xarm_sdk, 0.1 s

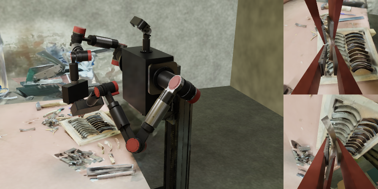R 426 -40 138, -1 0 -100, -88 -48 1, 10. L 418 -5 136, 9 -76 -65, -99 -11 0, 10. Base. Head -9 49. Camera 831 1531 814, -42 -84 -34, -90 44 0
right.set_servo_cartesian([426.4, -40.1, 138.1, 179.6, 0.3, -61.3])
right.set_gripper_position(118)
left.set_servo_cartesian([417.7, -4.9, 136.2, -180.0, -49.5, -83.4])
left.set_gripper_position(123)
base.move(0.0, 0.0, 0.0)
head.move(-8.5, 48.7)

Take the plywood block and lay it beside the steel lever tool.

right.set_servo_cartesian([427.0, -40.0, 138.3, 179.7, 0.3, -62.4])
right.set_gripper_position(410)
left.set_servo_cartesian([417.1, -5.1, 136.2, -180.0, -49.5, -83.4])
left.set_gripper_position(0)
head.move(-8.5, 48.5)
